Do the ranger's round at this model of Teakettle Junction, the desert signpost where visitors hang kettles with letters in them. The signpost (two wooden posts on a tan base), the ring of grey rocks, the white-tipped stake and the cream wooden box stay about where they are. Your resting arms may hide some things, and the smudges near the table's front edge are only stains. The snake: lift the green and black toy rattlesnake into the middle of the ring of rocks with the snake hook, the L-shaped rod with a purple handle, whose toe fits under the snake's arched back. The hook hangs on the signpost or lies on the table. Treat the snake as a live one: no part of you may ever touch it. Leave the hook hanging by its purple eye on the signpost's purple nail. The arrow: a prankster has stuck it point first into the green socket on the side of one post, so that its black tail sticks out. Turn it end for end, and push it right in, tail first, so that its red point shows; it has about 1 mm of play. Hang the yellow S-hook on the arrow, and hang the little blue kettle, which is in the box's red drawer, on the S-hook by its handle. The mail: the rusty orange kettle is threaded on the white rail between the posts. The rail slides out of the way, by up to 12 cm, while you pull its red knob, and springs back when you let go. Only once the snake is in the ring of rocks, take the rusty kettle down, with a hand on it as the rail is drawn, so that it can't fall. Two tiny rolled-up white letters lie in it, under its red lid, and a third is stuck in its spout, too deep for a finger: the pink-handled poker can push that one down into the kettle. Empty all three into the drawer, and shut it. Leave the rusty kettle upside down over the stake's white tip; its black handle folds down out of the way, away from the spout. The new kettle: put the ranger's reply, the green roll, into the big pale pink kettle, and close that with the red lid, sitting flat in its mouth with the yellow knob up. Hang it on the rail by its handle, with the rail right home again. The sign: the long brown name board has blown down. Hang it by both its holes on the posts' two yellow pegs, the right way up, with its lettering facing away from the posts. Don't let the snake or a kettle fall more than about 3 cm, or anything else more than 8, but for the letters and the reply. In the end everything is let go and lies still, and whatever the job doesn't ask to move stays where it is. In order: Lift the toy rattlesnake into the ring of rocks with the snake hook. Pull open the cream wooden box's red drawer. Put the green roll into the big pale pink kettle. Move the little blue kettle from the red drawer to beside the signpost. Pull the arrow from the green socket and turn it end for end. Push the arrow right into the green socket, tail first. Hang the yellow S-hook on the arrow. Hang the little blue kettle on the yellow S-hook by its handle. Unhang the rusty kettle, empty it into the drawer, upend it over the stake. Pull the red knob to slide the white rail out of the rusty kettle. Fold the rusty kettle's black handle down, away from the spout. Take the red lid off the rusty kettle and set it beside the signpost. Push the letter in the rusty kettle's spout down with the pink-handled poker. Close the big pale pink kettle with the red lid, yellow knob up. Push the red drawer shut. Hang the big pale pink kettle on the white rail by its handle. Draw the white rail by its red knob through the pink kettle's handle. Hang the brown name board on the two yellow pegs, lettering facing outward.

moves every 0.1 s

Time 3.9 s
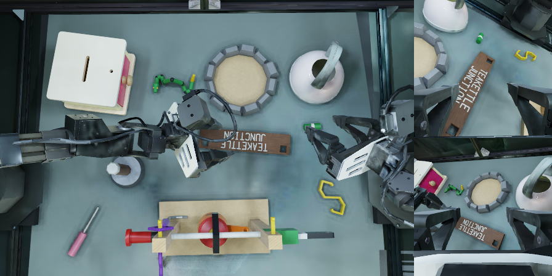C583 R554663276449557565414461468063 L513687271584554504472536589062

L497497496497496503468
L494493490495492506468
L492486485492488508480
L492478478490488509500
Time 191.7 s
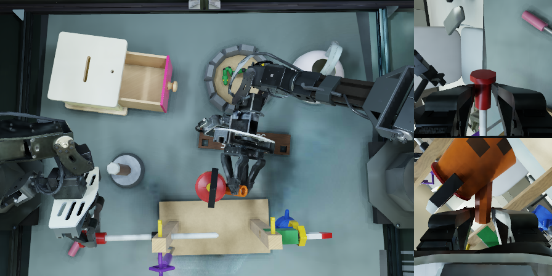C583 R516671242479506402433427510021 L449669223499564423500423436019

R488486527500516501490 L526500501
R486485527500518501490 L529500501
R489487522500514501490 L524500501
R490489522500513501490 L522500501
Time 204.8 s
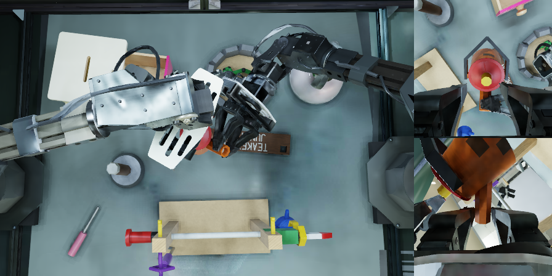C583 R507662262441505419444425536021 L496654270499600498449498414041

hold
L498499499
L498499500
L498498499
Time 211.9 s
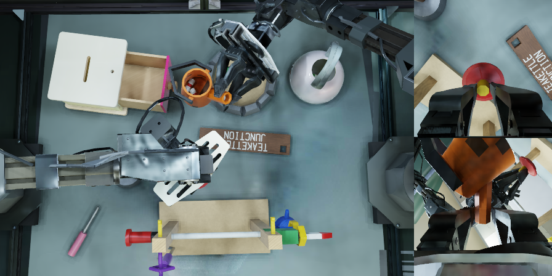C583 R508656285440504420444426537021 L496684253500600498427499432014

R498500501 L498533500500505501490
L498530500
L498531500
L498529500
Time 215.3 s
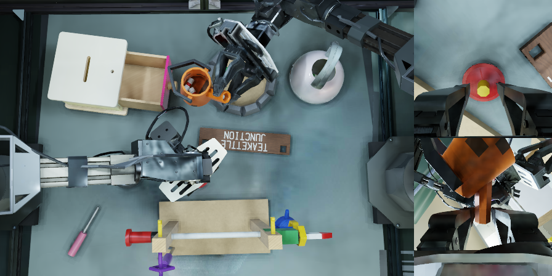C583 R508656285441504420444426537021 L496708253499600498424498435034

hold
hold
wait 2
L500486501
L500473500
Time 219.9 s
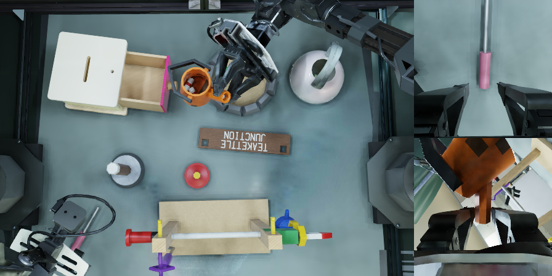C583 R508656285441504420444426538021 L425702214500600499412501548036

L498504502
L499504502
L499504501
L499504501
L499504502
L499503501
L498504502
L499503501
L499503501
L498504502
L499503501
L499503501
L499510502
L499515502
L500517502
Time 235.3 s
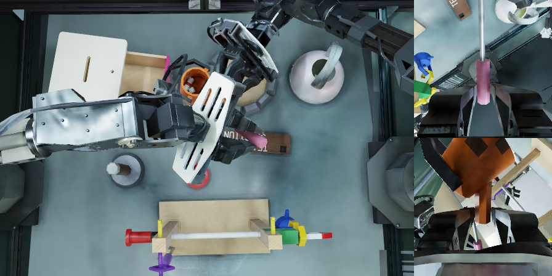C583 R508656285441504420444426538021 L523636266570571501462539416015

L530488515495489492490
L526488512494489492490
L523488509494489491490
L520489507494490492490
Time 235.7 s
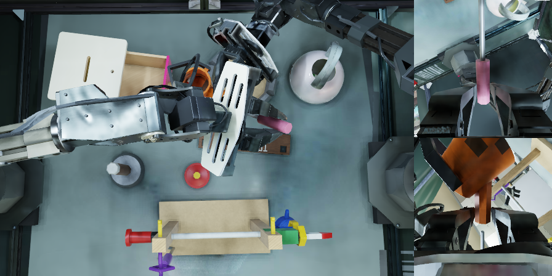C583 R508656285441504420444426538021 L532633270576565506477535409015

L510493506497494494490
L502499504499498497490
L497503503
L494505503
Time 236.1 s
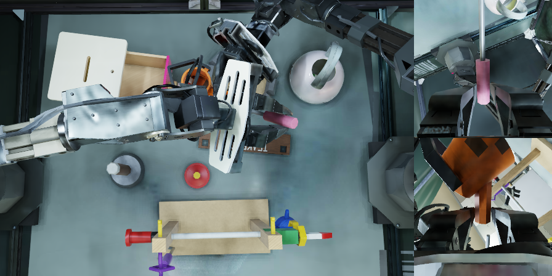C583 R508656285441504420444426538021 L533635272577563507481534408015

L493502503
L492498502
L492498502
L494496502
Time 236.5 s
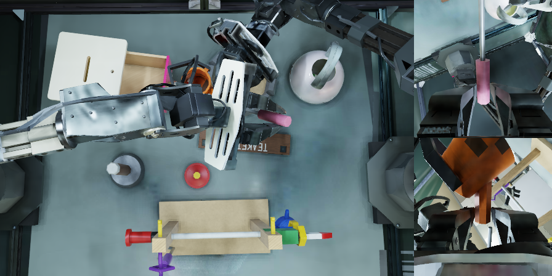C583 R508656285441504420444426538021 L532637273577563507481534408015

L496494501
L497492499
L497493500
L497493500
L498493500
L498493499
L497492499
L498493499
L497493500
L497492499
L498493499
L498493499
L498493499
L498493500
L498493499
L498493499
L498493499
L498493500
L497493500
L498493499
R501500497 L498493499
R503501495 L497492499
R503501494 L498493499
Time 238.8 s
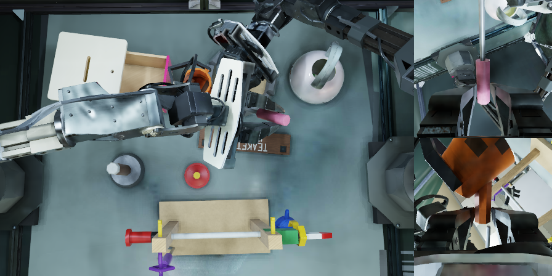C583 R508656285440504420444426538021 L531637273577563507481534408015

R504500493 L498493499
R505499491 L497493500
R504499492 L497493500
R502497494 L498493499
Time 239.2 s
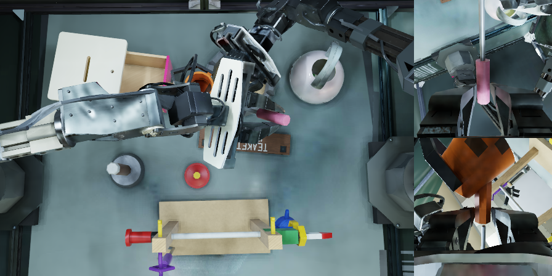C583 R509657283440504420444426538021 L531637273577563507481534408015

R501497495 L498493499
R501497496 L498493499
R501498497 L498493499
R501498496 L498493499
R501498496 L498493499
R501498496 L498493499
R501498496 L498495499
R501498496 L498495499
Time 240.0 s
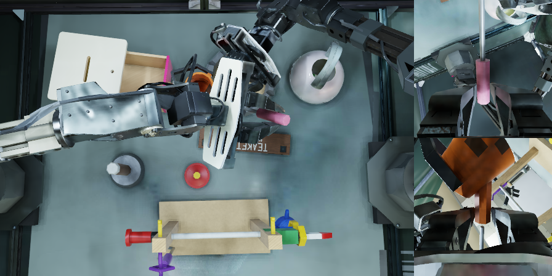C583 R509657283440504420444426538021 L531637273577563507481534408015

R501498496 L498495499
R500498498 L498495499
R501498499 L498495499
R501499499 L499496499
L499496499
L499497499
L499497499
L499498499
L499496499
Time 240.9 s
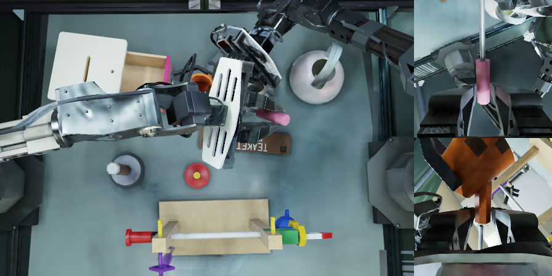C583 R509656282441504420444426537021 L531636273577563507481534408015

L499497499
L499497499
L499497500
L499498500
L499498499
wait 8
R499496500
R499492500
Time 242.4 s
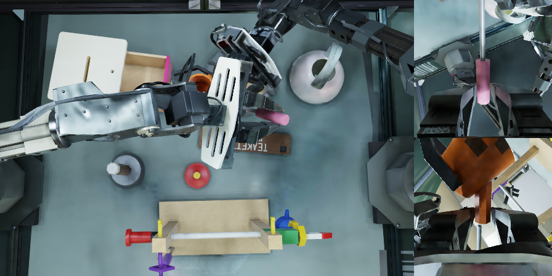C583 R509656282441504420444426537021 L531636273578562507481534408015

R499492499
R499495500
R499497500
R499498500
R499498501
R499498500
R499498500
R499498500
R499498501
R499498500
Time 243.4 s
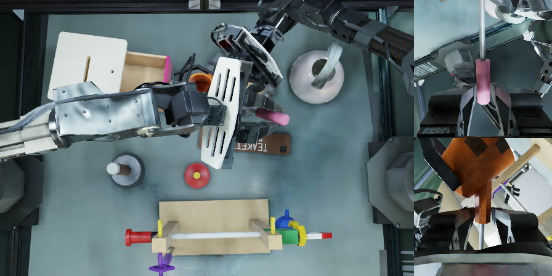C583 R509655282440504420444426537021 L530636273578562507481534408015

hold
R499498500
hold
L500502501
L500505502
L497508503
L494509504
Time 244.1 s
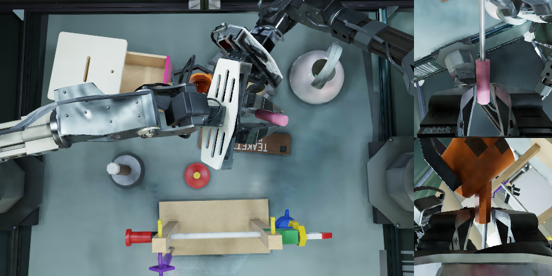C583 R509655282440504420444426538021 L530637273578562507481534408015

L491509507
L489511509
L489514509
L488514509
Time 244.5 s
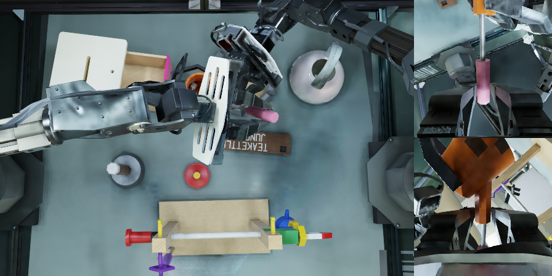C583 R509654282440504420444426538021 L527640275578562507481534408015

L489514508
L490513507
L492510506
L495507503
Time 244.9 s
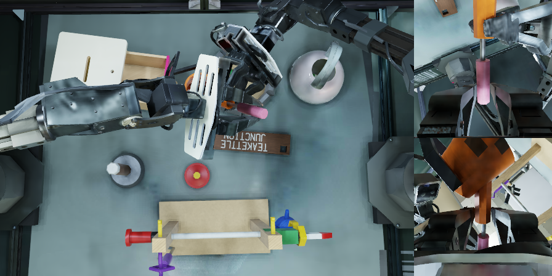C583 R509654282440504420444426538021 L524644277578562507482534408015

L496507503
L495507503
L494507504
L494508506
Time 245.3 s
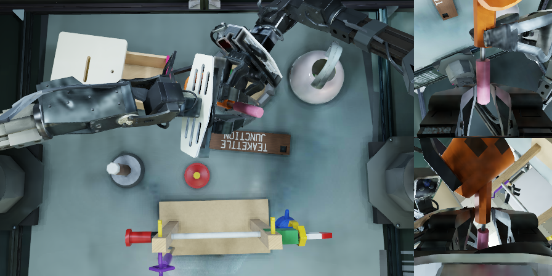C583 R509654282441504420444426538021 L522645278578562507481534408015

L496507504
L498505503
L499503502
L499502501
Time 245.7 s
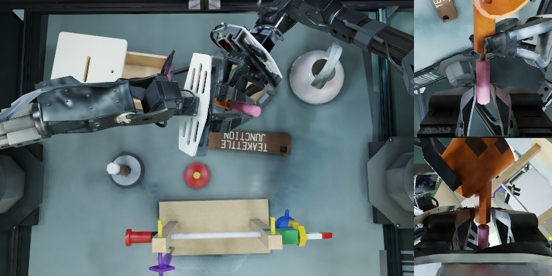C583 R509654282441504420444426538021 L522646279578562507482534408015

L499502501
L499503501
L499502501
L499502501
hold
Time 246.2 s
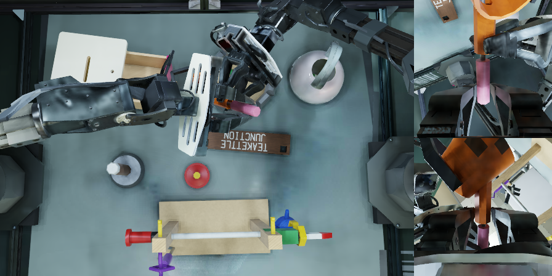C583 R509654282441504420444426538021 L521646279578562507481534408015

L500502501
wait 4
L507493497
L514485493
L521479489
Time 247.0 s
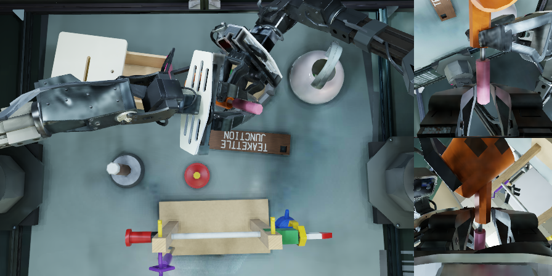C583 R509654282441504420444426538021 L523643279578563508482534408015

L525479484
L525478484
L525478485
L518481484502503502490
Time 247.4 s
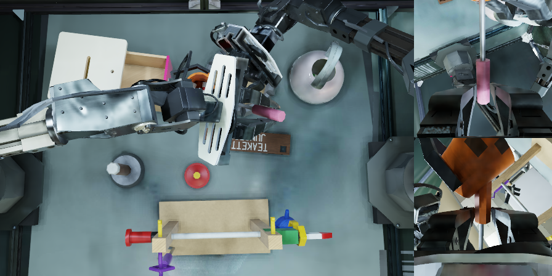C583 R509654282441504420444426538021 L530636274578563508481535408015

L512485484504506504490
L497489478507511506490
L484493473509515509490
L474499472508516509490
